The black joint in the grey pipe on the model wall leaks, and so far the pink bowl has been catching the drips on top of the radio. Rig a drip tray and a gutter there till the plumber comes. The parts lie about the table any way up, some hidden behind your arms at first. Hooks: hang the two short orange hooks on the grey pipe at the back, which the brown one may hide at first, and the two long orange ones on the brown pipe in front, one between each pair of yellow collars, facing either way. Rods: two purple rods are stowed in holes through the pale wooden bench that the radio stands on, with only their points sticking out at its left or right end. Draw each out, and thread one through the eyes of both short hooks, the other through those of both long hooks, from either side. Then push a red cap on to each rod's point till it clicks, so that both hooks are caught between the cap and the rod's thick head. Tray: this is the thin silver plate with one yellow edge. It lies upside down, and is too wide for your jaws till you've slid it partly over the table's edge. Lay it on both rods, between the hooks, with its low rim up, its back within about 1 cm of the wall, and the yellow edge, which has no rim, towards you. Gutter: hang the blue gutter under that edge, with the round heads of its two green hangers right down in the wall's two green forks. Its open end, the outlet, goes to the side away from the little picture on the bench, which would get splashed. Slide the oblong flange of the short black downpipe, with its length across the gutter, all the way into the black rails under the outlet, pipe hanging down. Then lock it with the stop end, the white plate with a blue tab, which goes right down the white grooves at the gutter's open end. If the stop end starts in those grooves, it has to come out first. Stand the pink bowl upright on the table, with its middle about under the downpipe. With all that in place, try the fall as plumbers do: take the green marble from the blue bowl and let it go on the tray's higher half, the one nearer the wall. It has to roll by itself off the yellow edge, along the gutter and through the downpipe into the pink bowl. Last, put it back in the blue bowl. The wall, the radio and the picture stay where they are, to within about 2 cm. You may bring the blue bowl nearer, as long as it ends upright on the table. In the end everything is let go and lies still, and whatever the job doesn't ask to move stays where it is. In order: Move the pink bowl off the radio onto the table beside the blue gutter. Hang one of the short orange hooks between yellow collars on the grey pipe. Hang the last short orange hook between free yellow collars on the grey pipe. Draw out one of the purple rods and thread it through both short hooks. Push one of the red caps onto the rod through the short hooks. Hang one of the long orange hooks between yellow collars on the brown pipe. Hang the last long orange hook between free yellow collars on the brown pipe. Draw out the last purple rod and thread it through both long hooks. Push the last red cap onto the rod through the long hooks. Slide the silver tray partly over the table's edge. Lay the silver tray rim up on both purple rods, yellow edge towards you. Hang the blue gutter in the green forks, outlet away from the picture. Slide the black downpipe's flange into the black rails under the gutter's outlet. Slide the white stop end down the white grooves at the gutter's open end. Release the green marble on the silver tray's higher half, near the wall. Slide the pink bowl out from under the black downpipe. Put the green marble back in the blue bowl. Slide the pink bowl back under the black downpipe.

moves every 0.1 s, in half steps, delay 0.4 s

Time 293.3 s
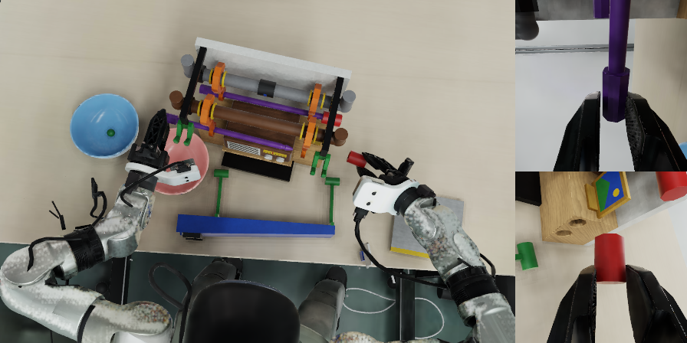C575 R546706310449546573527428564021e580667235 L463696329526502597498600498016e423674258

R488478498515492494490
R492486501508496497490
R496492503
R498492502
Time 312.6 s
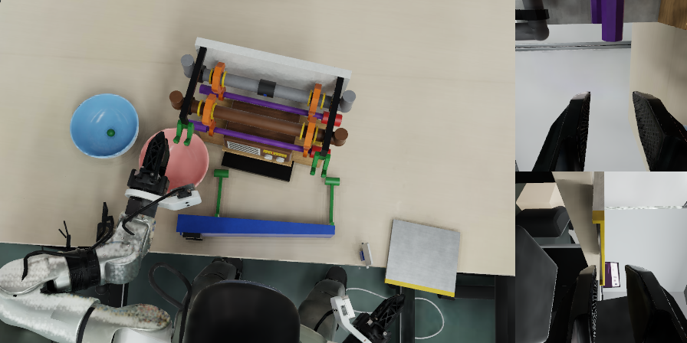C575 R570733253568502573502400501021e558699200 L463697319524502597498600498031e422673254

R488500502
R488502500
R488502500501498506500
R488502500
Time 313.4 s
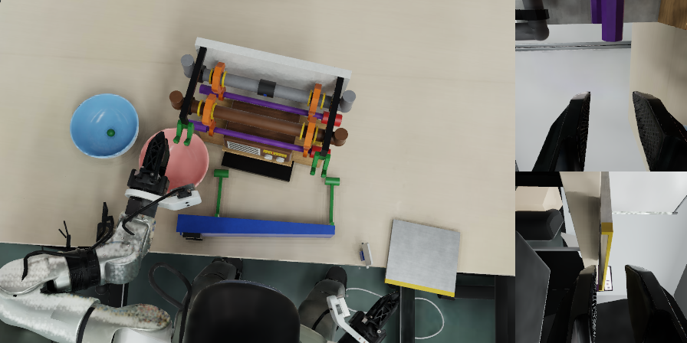C575 R568734254567499575499400500021e555701199 L463697319524502597498600498031e422673254

hold
R510500513502498500500
R518500524
R520500523
R521500519e498502500
R518500516e495500497
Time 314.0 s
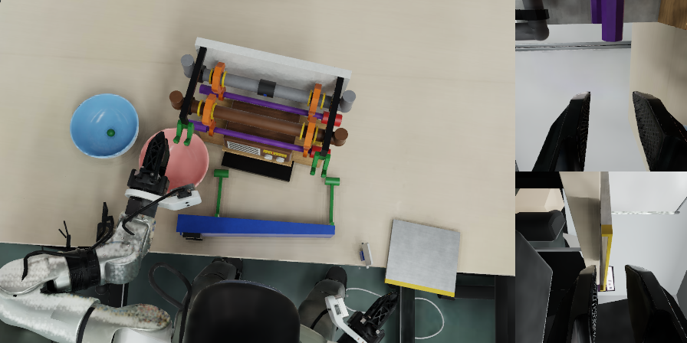C575 R567734254566500575500400500021e555701200 L463697319524502597498600498031e422673254

R517494518504498497500
R517496518
R516496516
R516496516
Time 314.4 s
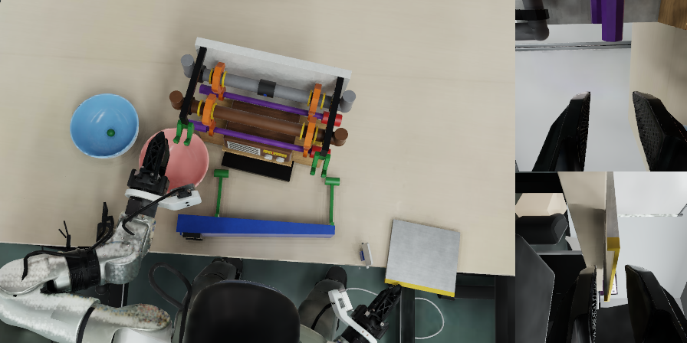C575 R570735258565501576501400500021e556701201 L463697319524502597498600498031e422673254

R516496514
R514498510e496502501
R511500505e493502497
R507496503
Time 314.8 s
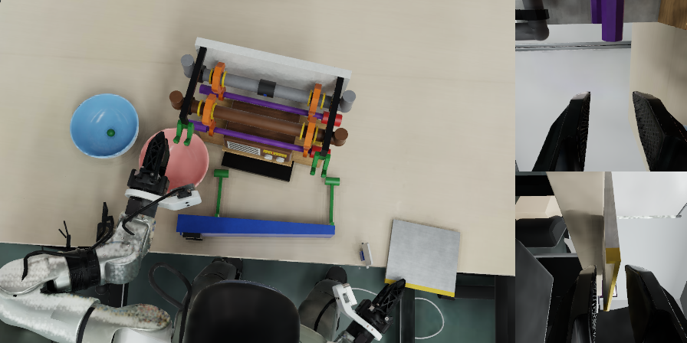C575 R572734260564500577501400499021e556701201 L463697319524502597498600498031e422673254

R505494503502500498480
R505496503502502498480
R505496503502502498493
R504502501
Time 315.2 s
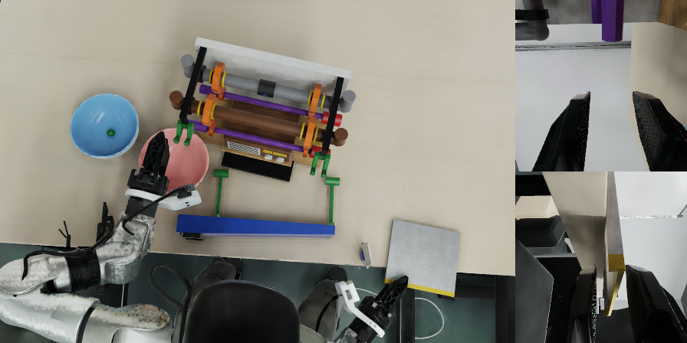C575 R573735261564500577501400499021e556702201 L463697319524502597498600498031e422673254

hold
hold
hold
hold
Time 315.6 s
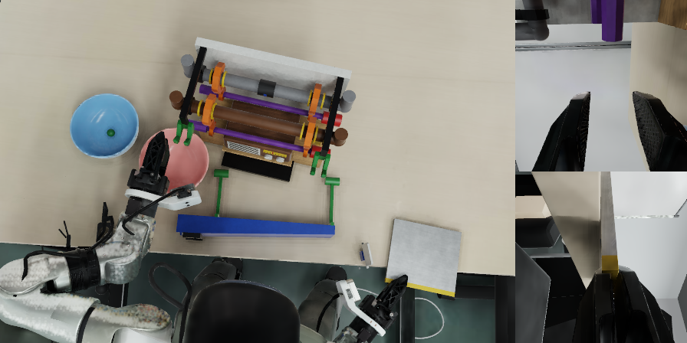C575 R573734262565499576500400498003e556702201 L463697319524502597498600498031e422673254

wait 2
R500478500
R498456500
R498436498
R498424500506500497498
R507452481514512496498
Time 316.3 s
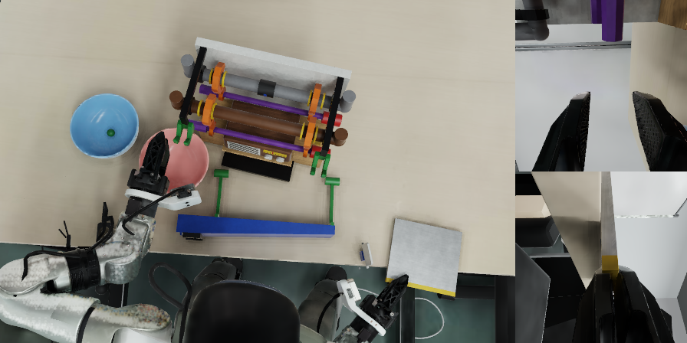C575 R573734262565500576500400499003e557701201 L463697319524502597498600498031e422673254

R519482461520524497498
R527500448524532497498
R530502443524532497498
R530498441524532499498
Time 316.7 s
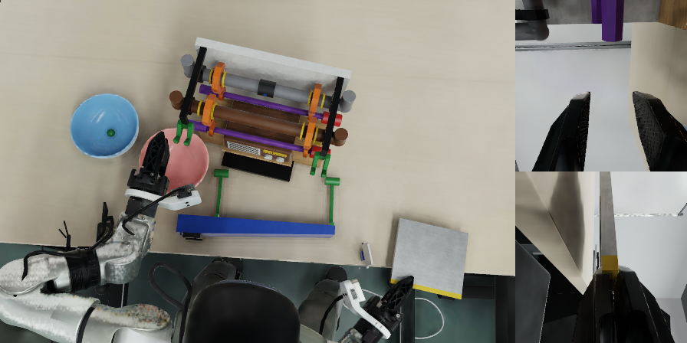C575 R573726260567502574503400500003e557699198 L463697319524502597498600498031e422673254

R530496441526532498498
R530490441530532498498e448500477
R530488441532532499498e443500480
R531476447536528497498
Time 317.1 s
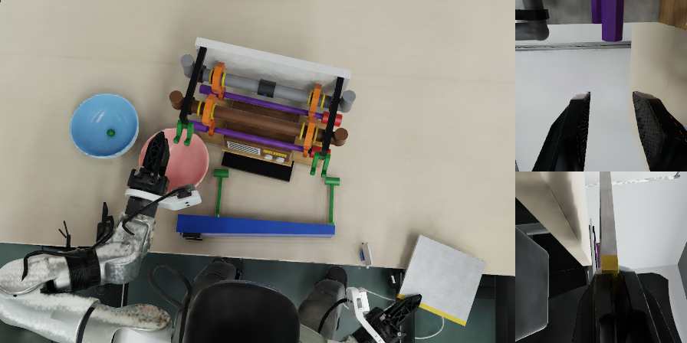C575 R578728250581495559503401488003e550699194 L463697319524502597498600498031e422673254

R530470457540526494498
R529470462542524498498
R527472462542522500498e467498493
R526466472544516500498e467498493
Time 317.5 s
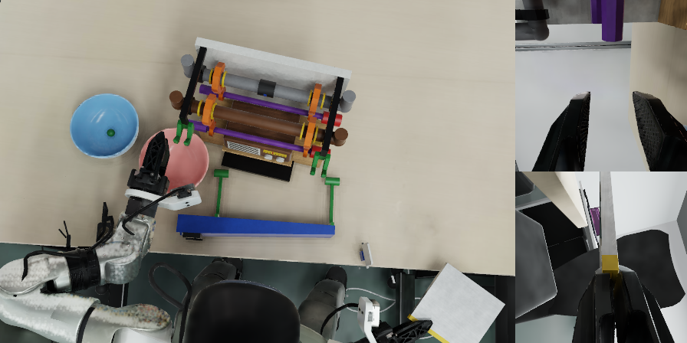C575 R583728239591490540502404471003e542699191 L463697319524502597498600498031e422673254

R526462482546512499498
R526454496546504497498
R522458499548502499498
R519456507549498501498e486502502
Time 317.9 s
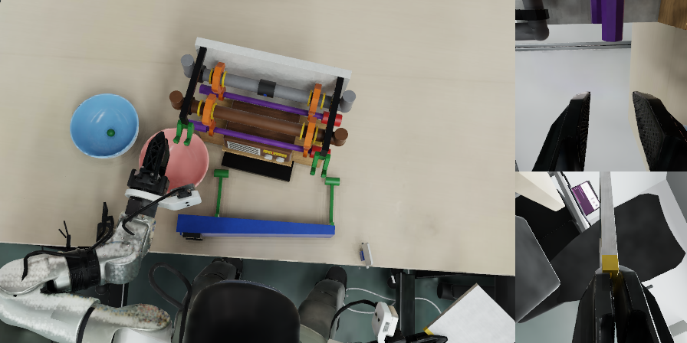C575 R587726233596486522499414448003e538699190 L463697319524502597498600498031e422673254

R520454515549496501498e486504504
R516448524548490499498
R515444534546484497498
R510444539544480498498
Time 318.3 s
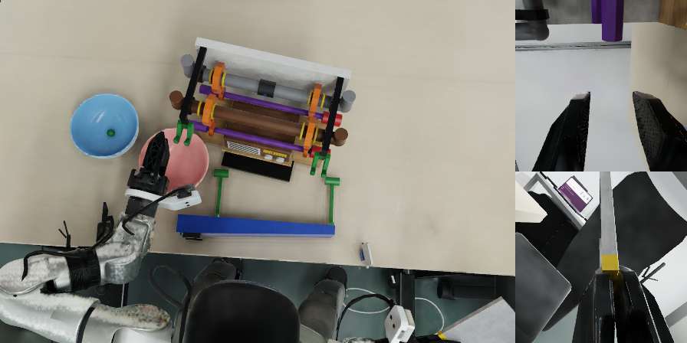C575 R591720234597482517500431427003e536699190 L463697319524502597498600498031e422673254

R506442542544478500498
R502440542542476500498
R498438545542476500498
R493436548540472498498
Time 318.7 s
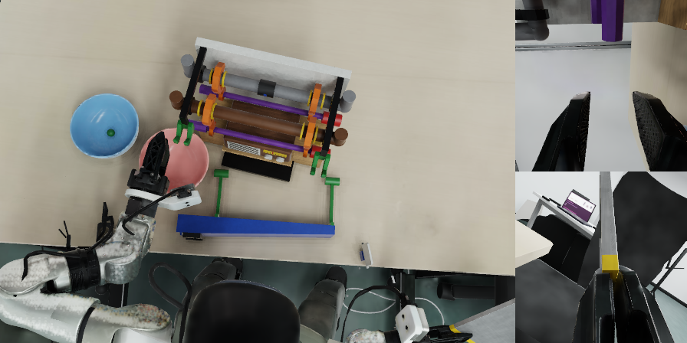C575 R593713240596480520508453412003e536700190 L463697319524502597498600498031e422673254

R489434550538470499498
R483432549536468497498
R481432549536468497498
R475432548536466497498
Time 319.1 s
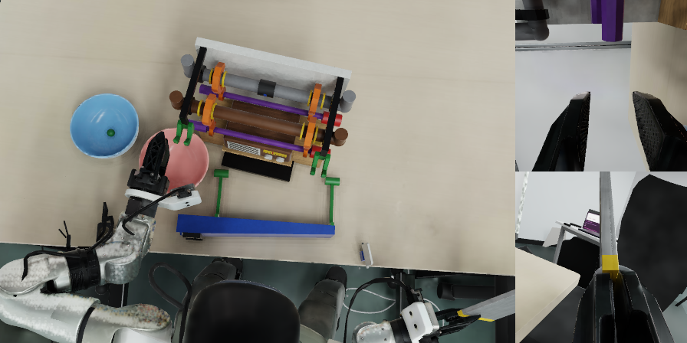C575 R593704248593476529523474406003e539700191 L463697319524502597498600498031e422673254

R470430547534464497498
R464430544532462497498
R460432544530462498498e514504510
R456432543530460498498e514506512
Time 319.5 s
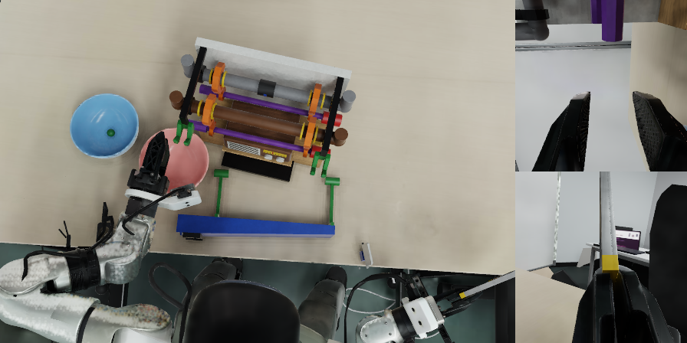C575 R590694257585468542541492409003e543701192 L463697319524502597498600498031e422673254

R455432539530460496498
R451432535527460494498
R446434530525460494498
R462454518518472497498
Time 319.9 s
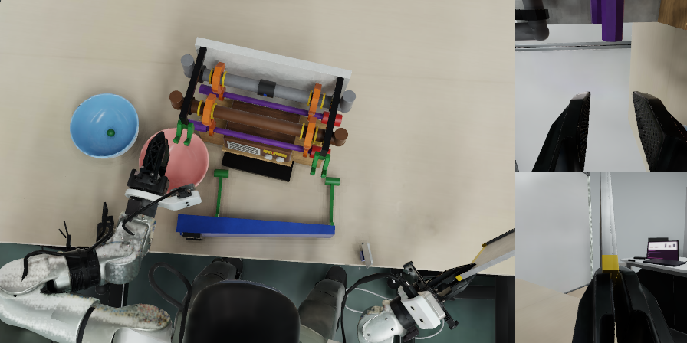C575 R584684266574460553560506420003e547701194 L463697319524502597498600498031e422673254

R464458513516474498498
R465460513516476498498
R462458514516474498498
R475468506512482498498
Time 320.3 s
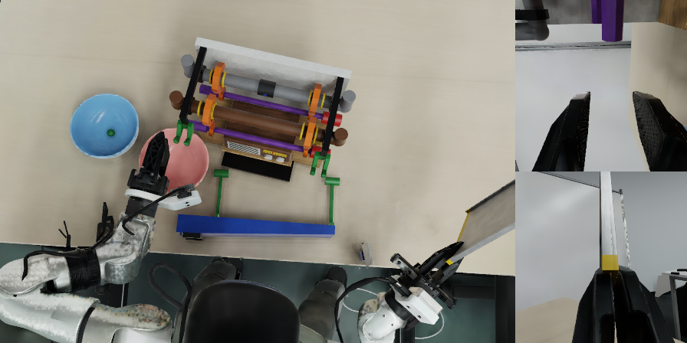C575 R576674272559450563577512437003e550702196 L463697319524502597498600498031e422673254

R478474503510484499498
R478474501510486499498
R476474501510486499498
R480476501510488499498
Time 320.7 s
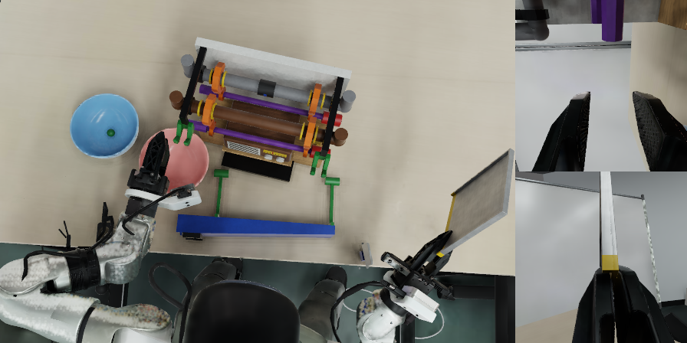C575 R570670274550446568584514448003e552701197 L463697319524502597498600498031e422673254

R482478501508488499498
R484478500508488499498
R484478500508490501498
R484480500508490501498
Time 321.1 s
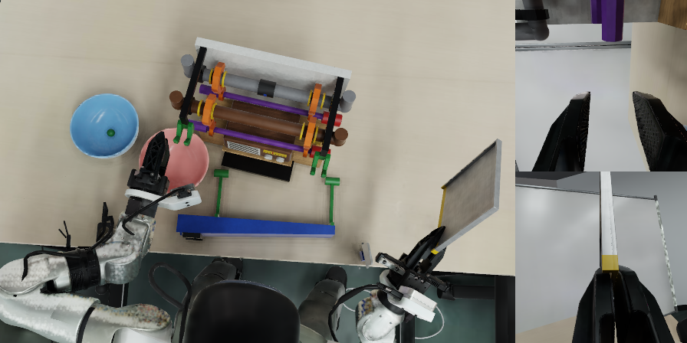C575 R567668275545444570588514455003e554701198 L463697319524502597498600498031e422673254

R490484497508494499498e517494506
R493490497506496499498e517492504
R497490496
R499492496
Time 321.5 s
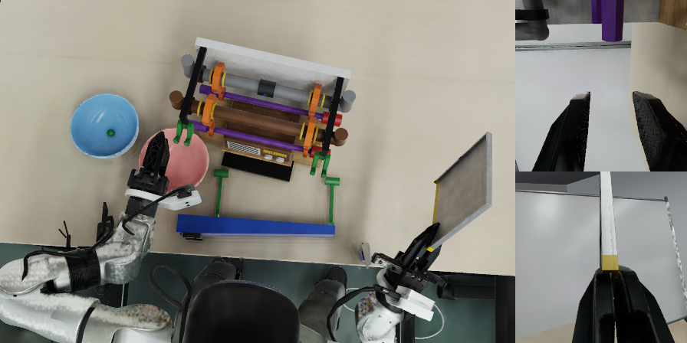C575 R565665276541442571591515460003e555701199 L463697319524502597498600498031e422673254

R499490496
R499492496
R499492496
R499492496
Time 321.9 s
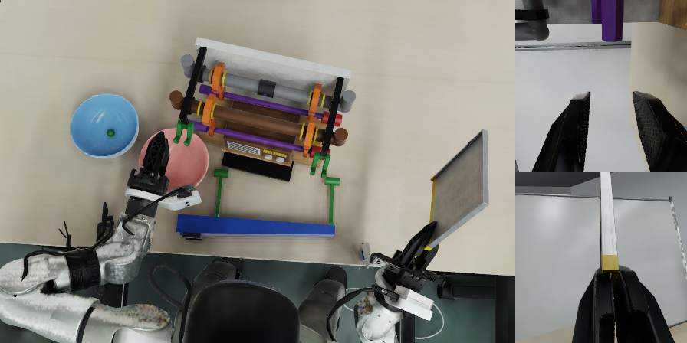C575 R564665277539442571591515462003e556700199 L463697319524502597498600498031e422673254

R500496498
hold
hold
hold
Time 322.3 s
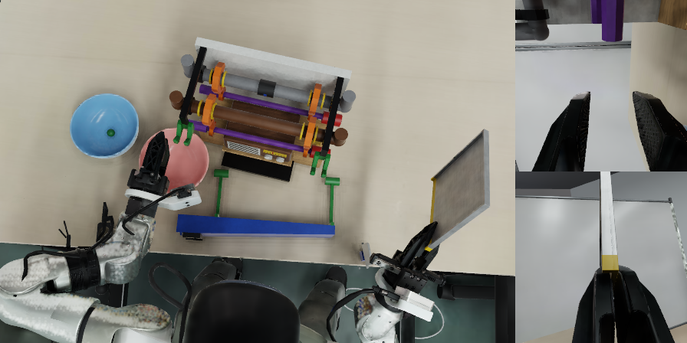C575 R564665276539441570591516462003e557700199 L463697319524502597498600498031e422673254

hold
R477488505502486498498
R453474511507470495498
R433464514509456495498
R429466512510454497498
R428474508508454497498
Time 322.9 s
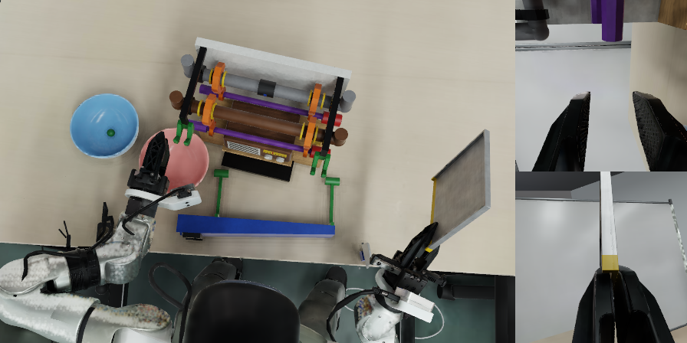C575 R564664276538440570592516464003e558700200 L463697319524502597498600498031e422673254

R430478506506454497498
R432486504504454497498
R432488504502454500498
R432494504500454500498
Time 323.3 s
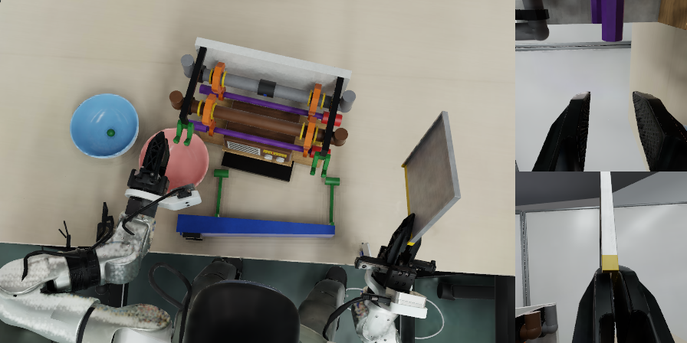C575 R551657278516434573599513490003e562699203 L463697319524502597498600498031e422673254

R432498502498452500498e527486533
R436504501494452501498e527484531
R437510501492452503498
R446518504489456506498
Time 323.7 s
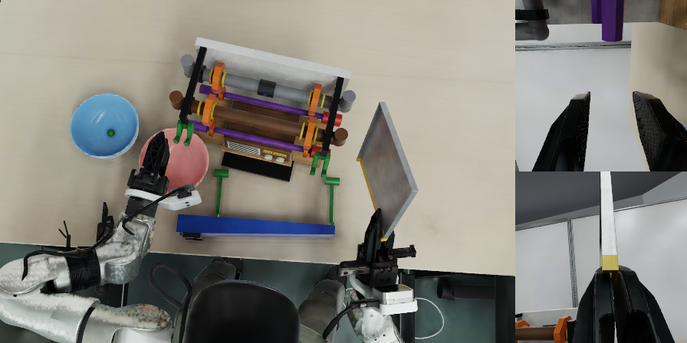C575 R539655279494432573598510518003e566697208 L463697319524502597498600498031e422673254

R446522502487456506498
R448526503483456507498
R450528503483456508498
R454534505481458511498
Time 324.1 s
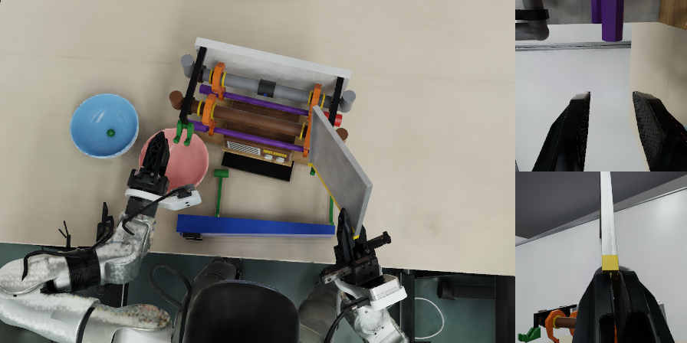C575 R528655279473434570589511545003e569696213 L463697319524502597498600498031e422673254

R456536506478460513498
R463540507476462516498e501504524
R465544509472462518498e499504522
R469548510471466520498
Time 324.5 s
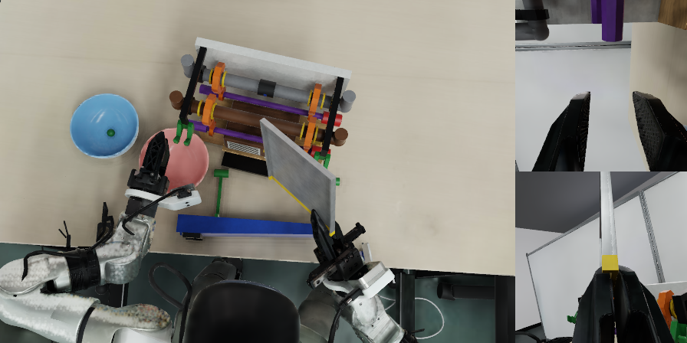C575 R519660279457439567574519565003e570696217 L463697319524502597498600498031e422673254

R473548512469470523498
R475550512469472523498
R476552514467472523498
R480556515467476523498
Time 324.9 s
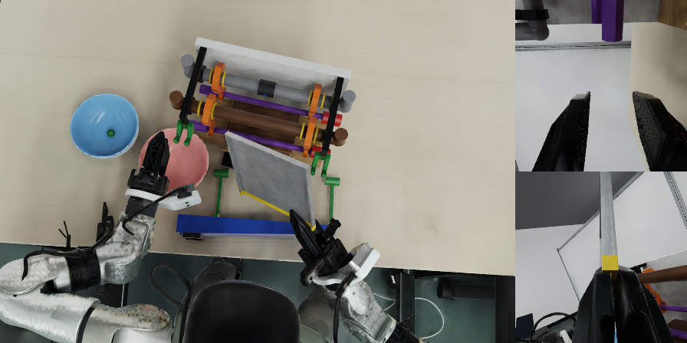C575 R513667281448444565556536575003e570697221 L463697319524502597498600498031e422673254

R484556514467482523498
R486558514467484523498
R486556514467486523498
R488552512471488520498
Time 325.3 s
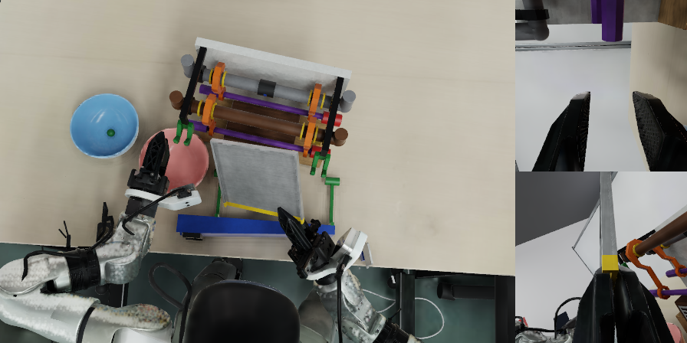C575 R509676283446450567538557573003e568700222 L463697319524502597498600498031e422673254

R491546509474492518498
R493544507476494516498
R493544505478496515498
R493542505478496515498
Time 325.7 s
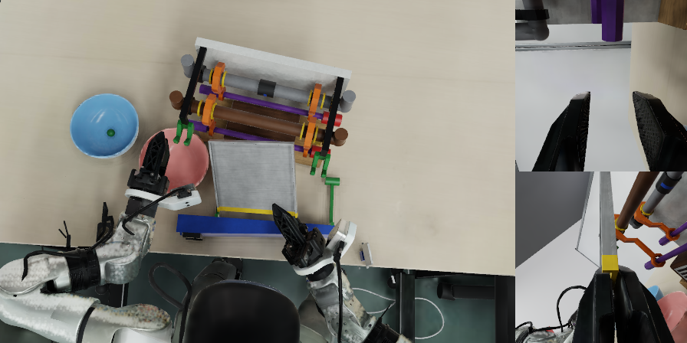C575 R508686286448457573524575561003e566702222 L463697319524502597498600498031e422673254

R493542505478496515498
R491538507478498515498
R489536508480498515498
R486518516484506514498
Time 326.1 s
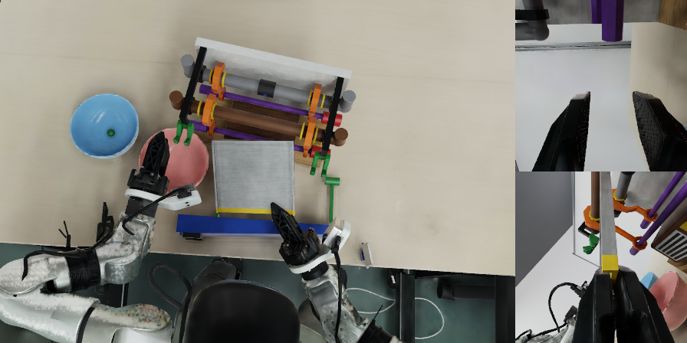C575 R508694288451464579517585550003e563704221 L463697319524502597498600498031e422673254

R483504521488512512498
R486494516495510509498
R486492512499508504498
R486490512499508504498
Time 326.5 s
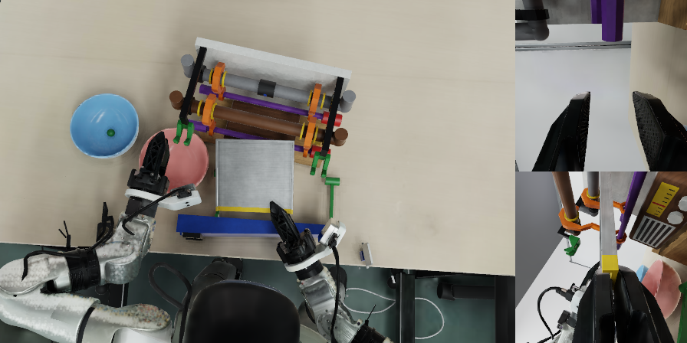C575 R507701291455471584511592537003e560706221 L463697319524502597498600498031e422673254

R484488512499508506498
R485490508499506504498
R485490508499504504498
R483488508501504504498
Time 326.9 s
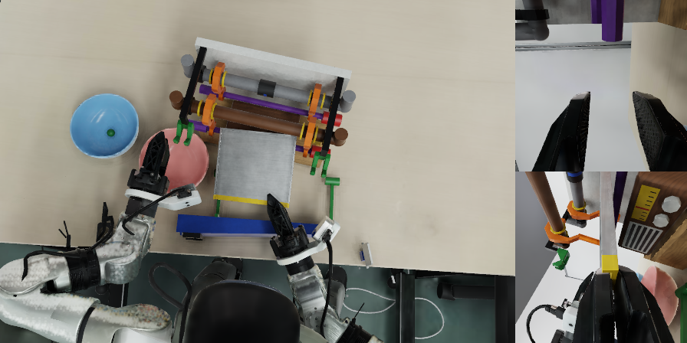C575 R506701294464474589508595531003e556709221 L463697319524502597498600498031e422673254

R483486510501506504498e466512501
R484488504e473510498
R490490499
R490490497
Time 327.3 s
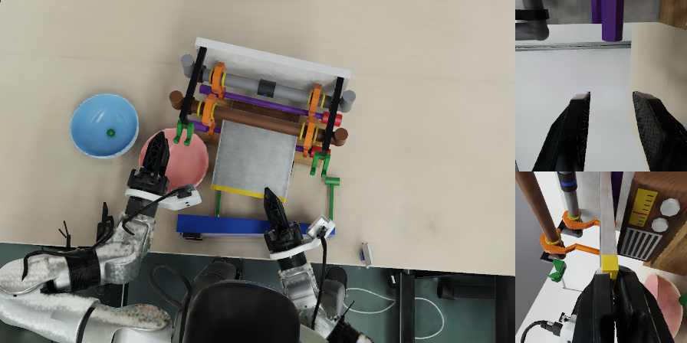C575 R505700297470476592507596528003e551711222 L463697319524502597498600498031e422673254

R489490495
R489490495
R489490495
R492492497
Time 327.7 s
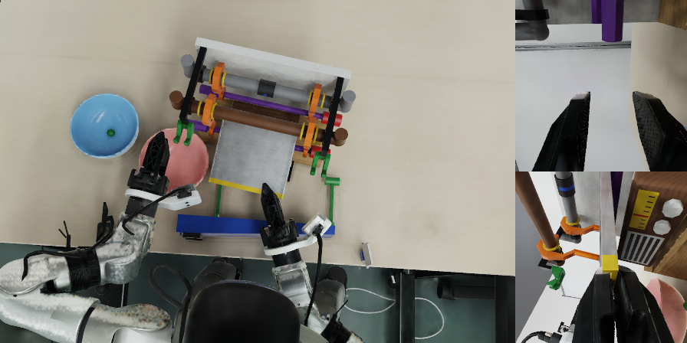C575 R505700298473477593507596526003e548713222 L463697319524502597498600498031e422673254

R493492497
R493494497
R496496499
hold
